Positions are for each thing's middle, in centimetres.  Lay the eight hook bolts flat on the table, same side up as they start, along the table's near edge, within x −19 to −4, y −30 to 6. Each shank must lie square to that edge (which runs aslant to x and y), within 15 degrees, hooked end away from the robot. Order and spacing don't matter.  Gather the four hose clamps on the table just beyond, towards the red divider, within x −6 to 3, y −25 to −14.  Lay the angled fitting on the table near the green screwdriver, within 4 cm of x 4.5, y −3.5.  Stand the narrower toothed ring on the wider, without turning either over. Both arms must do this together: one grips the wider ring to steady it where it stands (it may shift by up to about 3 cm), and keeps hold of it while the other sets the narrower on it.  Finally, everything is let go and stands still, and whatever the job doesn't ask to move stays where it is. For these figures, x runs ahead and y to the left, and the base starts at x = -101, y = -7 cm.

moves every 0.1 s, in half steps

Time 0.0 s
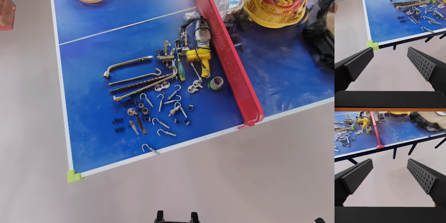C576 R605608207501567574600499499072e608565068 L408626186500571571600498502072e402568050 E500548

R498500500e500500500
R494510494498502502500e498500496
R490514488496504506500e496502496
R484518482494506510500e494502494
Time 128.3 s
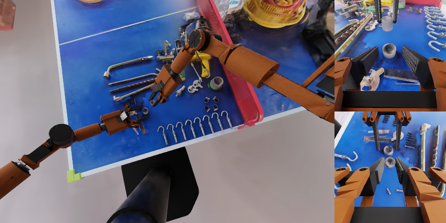C576 R473648299451582470448500585025e565554272 L463658290569557544553501415052e379564198 E500548

L500500500500500500494
L500500500500500500494
L500498500500500500494
L500498500500500500494
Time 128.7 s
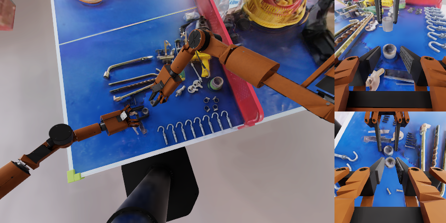C576 R473648299451582470448500585025e565554272 L463658291569557544553500415044e380564198 E500548

L500500500500500500494
L500500500500500500494
L500500500500500500494
L500500500500500500494
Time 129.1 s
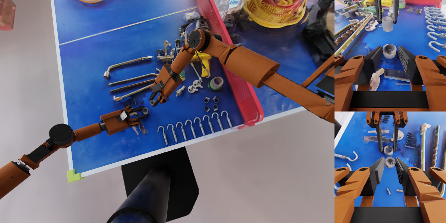C576 R473648299451582470448500585025e565554272 L463658290569557544553501415035e380564198 E500548

L500500500500500500494
L500500500500500500494
L500500500500500500494
L500500500500500500495
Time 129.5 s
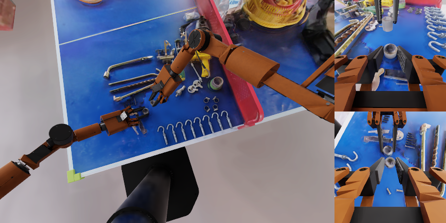C576 R473648299451582470448500585025e565554272 L463658290569557544553501415031e380564198 E500548

L500500500500500500495
L500500500500500500507
hold
hold
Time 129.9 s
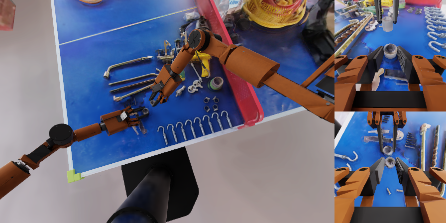C576 R473648299451582470448500585025e565555272 L463658290569557544553501415031e380564198 E500548

hold
R485502487
R472502477
R472502475
R479502481
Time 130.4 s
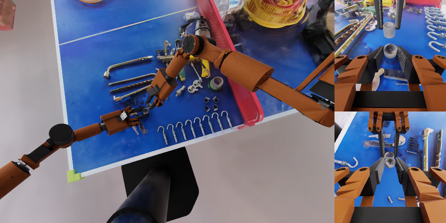C576 R468648294451582470448500585025e563555270 L463658290569557544553501415031e380564198 E500548

R482502484
R485502487
R488500490
R494500494e490504491
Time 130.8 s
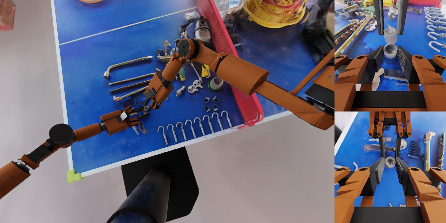C576 R465648292451582470448500585025e561556269 L463658290569557544553501415031e380564198 E500548

R495502496e488506490
R493502496
R491502495
R491504495
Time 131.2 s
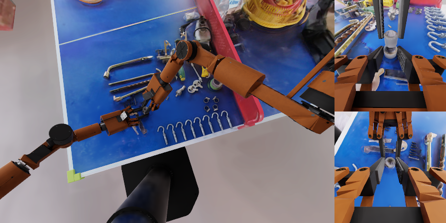C576 R464649291451582470448500585025e560557268 L463658290569557544553501415031e380564198 E500548

R492504493
R495502496
hold
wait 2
R497500501
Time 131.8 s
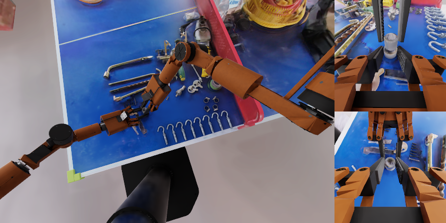C576 R463650290451581470448500585025e559557267 L463658290569557544553501415031e380564198 E500548

R496504501
R498504499
R500506500
R499504502
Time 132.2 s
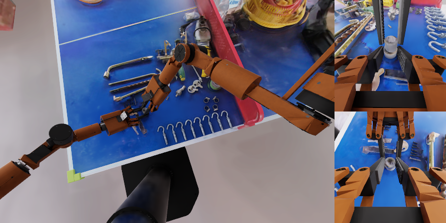C576 R463651290451582470448500585025e558557267 L463658290569557544553501415031e380564198 E500548

R500502500
R500502500500500500514
R500500500500500500514
R500500500500500500511
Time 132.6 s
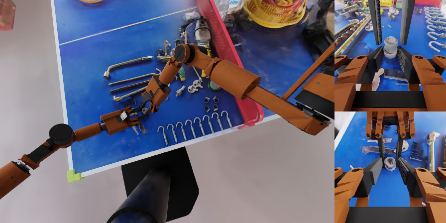C576 R463651290451582470448500585036e558557267 L463658290569557544553501415031e380564198 E500548

hold
hold
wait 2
R505486504
R510470507
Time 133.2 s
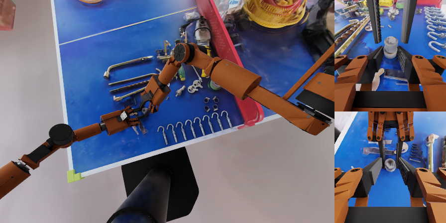C576 R463649290451581469447500585037e560557268 L463658290569557544553501415031e380564198 E500548

R530440520500500500536
R544414528500500500536
R530448520500500500525
R508488507500500500508
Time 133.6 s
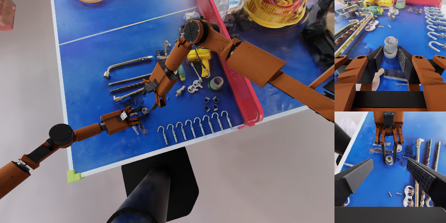C576 R469637295450581470448500585071e568555271 L463658290569557544553501415031e380564198 E500548

R500500500
hold
L500500500500500500527
L500500500500500500527
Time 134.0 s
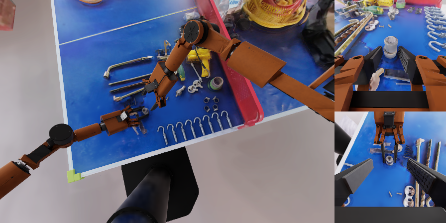C576 R469637295450581470448500585071e568555271 L463658290569557544553501415037e380564198 E500548

L500498500500500500520
L501498498500500500505
hold
hold
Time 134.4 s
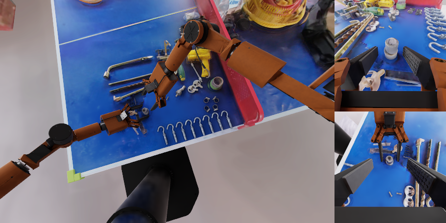C576 R469637295450581470448500585071e568555271 L463658291569557544553500415056e380564198 E500548

hold
L495490496
L488480492
L486478491
L486480490
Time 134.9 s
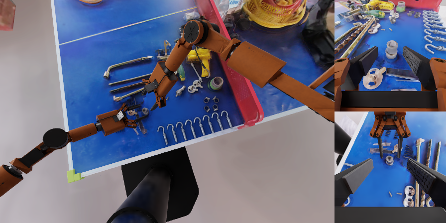C576 R469637295450581470448500585071e568555271 L461654290569557544554500416056e374564195 E500548

L486480491
L484482491502502501517
L483482488502502501517
L485480487500500500513
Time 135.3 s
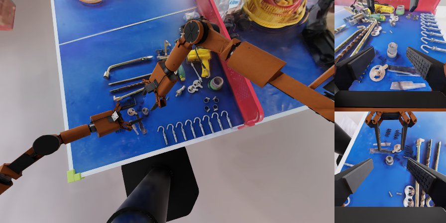C576 R469637295450581470448500585071e568555271 L458649288569557545554501416070e368565191 E500548

L483482486
L483482486
L483482486
L485484489
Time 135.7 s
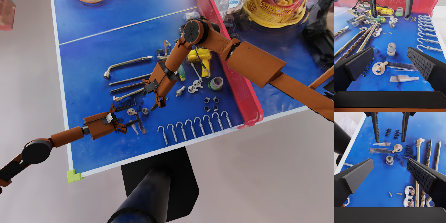C576 R469637295450581470448500585071e568555271 L455645286570557544553501415071e364565187 E500548

L492492493e498502485
L497500497e507502492
hold
hold
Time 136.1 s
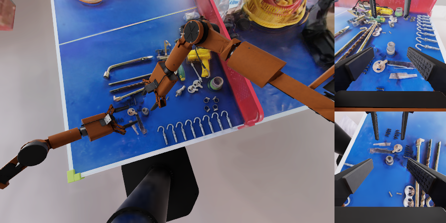C576 R469637295450581470448500585071e568555271 L454645285569557544553501415071e364565185 E500548

hold
hold
hold
hold
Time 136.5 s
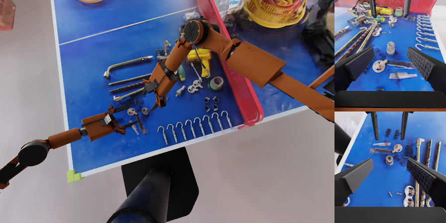C576 R469637295450581470448500585071e568555271 L454645285569557544553501415071e364565185 E500548

hold
hold
hold
hold
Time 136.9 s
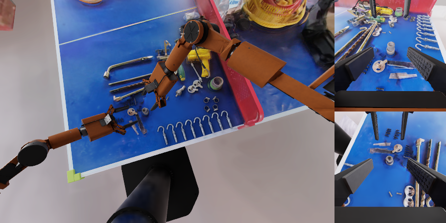C576 R469637295450581470448500585071e568555271 L454645285569557544553501415071e364565185 E500548

hold
hold
hold
hold
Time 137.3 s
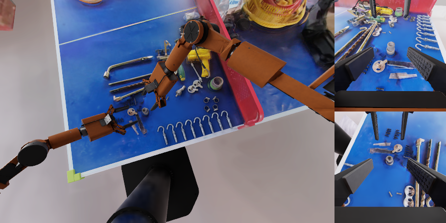C576 R469637295450581470448500585071e568555271 L454645285569557544553501415071e364565185 E500548

done
